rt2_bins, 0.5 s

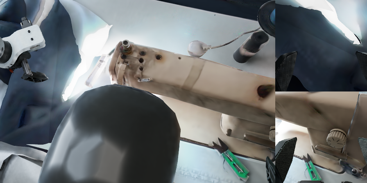R 162 -280 194, 88 37 -28, 38 -93 -5, 82. L 269 293 105, 32 -32 -89, -77 -64 -4, 82. Camera -6 -28 763, 37 10 -92, 26 -97 0

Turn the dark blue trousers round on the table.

1 128 128 128 128 128 128 0 128 128 128 128 128 128 0
